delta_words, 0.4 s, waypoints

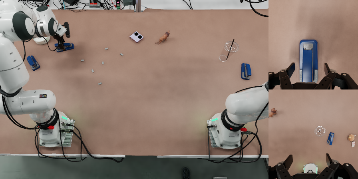R 584 647 783, 2 99 -11, 100 -2 0, 89. L -552 1111 878, 0 100 -2, 25 -2 -97, 80. Camera 1137, -1 91 42, 100 1 0

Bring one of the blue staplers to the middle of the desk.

R right 0 L right 1 down 13 away 4 tipaway 1 close 1
